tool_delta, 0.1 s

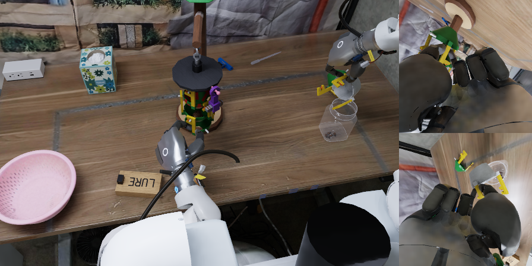R 428 731 792, 48 85 23, 54 -7 -84, 8, tips -69 -145 229, -69 -163 230, -35 -137 137, -14 -139 133, 0 -145 126. L -12 778 636, 40 51 76, -88 -2 48, 8, tips -73 151 211, -74 167 212, -43 145 119, -22 148 118, -5 154 112. Camera 968, 0 78 62, 100 0 0

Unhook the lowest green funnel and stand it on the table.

R491482495502489511492t500500500i500500500 L500500500500500500492t500500500i500500500
